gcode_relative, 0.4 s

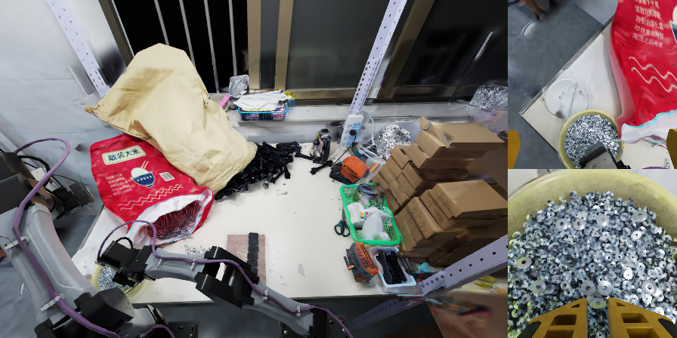R 182 382 58, 19 61 -76, 96 -29 1, 9. L 235 443 354, 46 41 -79, 67 -74 0, 93. Camera -91 -50 827, 69 -1 -72, -3 -100 -1

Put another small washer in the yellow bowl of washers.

T1 G91 G1 X-0.4 Y-0.5 Z-1.0 A0.0 B0.0 C0.0 S3.1
